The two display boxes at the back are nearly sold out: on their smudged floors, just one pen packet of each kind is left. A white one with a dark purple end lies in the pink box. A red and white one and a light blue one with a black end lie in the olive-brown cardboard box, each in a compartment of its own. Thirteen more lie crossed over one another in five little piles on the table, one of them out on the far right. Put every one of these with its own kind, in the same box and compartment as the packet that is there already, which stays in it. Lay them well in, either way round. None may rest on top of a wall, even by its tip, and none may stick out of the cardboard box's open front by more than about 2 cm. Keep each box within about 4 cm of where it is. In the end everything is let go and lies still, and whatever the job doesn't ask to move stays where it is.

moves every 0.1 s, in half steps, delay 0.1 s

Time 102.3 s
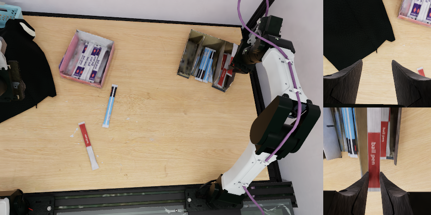C566 R594682371501590544592516464017 L420663330496566575600499507048

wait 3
R499512498496502501490
R500526500494502502490
R500544500491502501490
R500560500488502503490
R503578505485502503490
R506590508483504504490
R508586516483504504490
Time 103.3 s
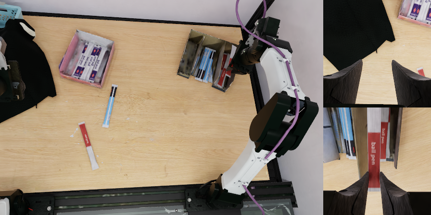C566 R594686371501591542592516464017 L420663330496566575600499507048

R510576522486504504490
R509554525491502504490
R507538522495502503490
R503524512
R501518504
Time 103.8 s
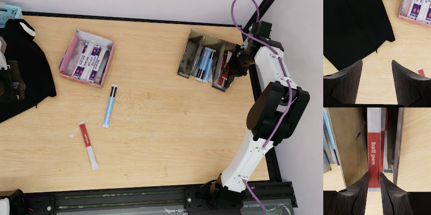C566 R596697375500593536591515462017 L420663330496566575600499507048

R498518501497502502514
R498518501497502502508
R498518501497500502506
R498518501
R498518501
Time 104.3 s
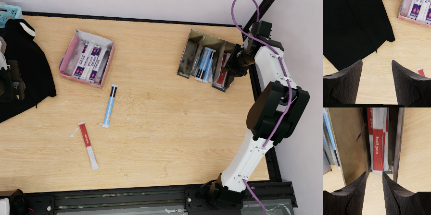C566 R596697375500593536591515462024 L420663330496566575600499507048

R500514500
R500506500
hold
R501496502
R501490502
R500484500
R500460500500500500511
